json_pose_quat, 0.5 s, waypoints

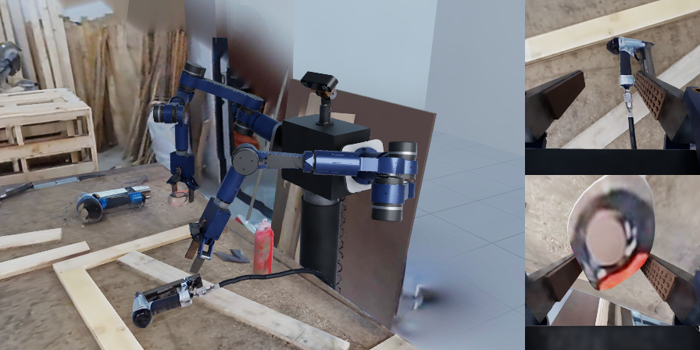R 436 -254 137, 3 -2 -100, 43 -90 3, 68. L 669 261 186, 44 -16 -88, -30 -95 3, 62. Base. Camera 1163 1271 841, -55 -76 -34, -81 58 0
{"right": {"position": [0.436, -0.254, 0.137], "rotation": [0.015, 0.976, 0.219, 0.011], "gripper": 0.068}, "left": {"position": [0.669, 0.261, 0.186], "rotation": [0.050, 0.960, -0.146, 0.235], "gripper": 0.062}, "base": [0.000, 0.000, 0.000]}

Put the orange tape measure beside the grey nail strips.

{"right": {"position": [0.435, -0.137, 0.054], "rotation": [0.005, 0.935, 0.354, 0.007], "gripper": 0.045}, "left": {"position": [0.669, 0.262, 0.186], "gripper": 0.064}, "base": [0.000, 0.000, 0.002]}
